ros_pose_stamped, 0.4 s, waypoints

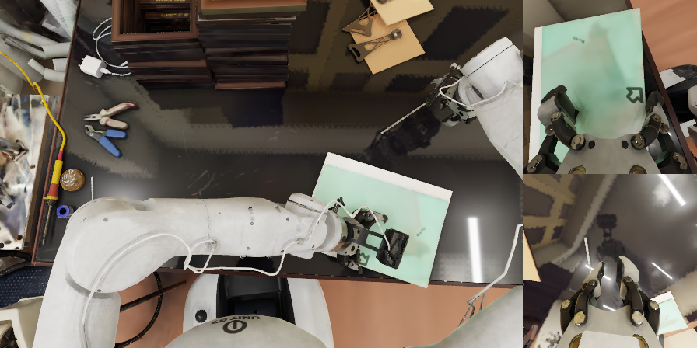R 508 -524 39, 13 -23 -96, -87 -49 0, 22. L 219 -296 14, -20 -71 -67, -90 41 -17, 120. Camera 252 -47 775, 19 -2 -98, -9 -100 0
right_pose: {position: {x: 0.5077, y: -0.5236, z: 0.0393}, orientation: {x: 0.856, y: -0.499, z: 0.116, w: 0.066}}
right_gripper: {position: 0.0221}
left_pose: {position: {x: 0.2187, y: -0.2957, z: 0.0142}, orientation: {x: 0.465, y: -0.787, z: 0.280, w: 0.294}}
left_gripper: {position: 0.1202}

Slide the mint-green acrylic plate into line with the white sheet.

right_pose: {position: {x: 0.5077, y: -0.5236, z: 0.0393}, orientation: {x: 0.857, y: -0.498, z: 0.117, w: 0.066}}
left_pose: {position: {x: 0.2331, y: -0.3009, z: 0.0135}, orientation: {x: 0.466, y: -0.787, z: 0.280, w: 0.292}}
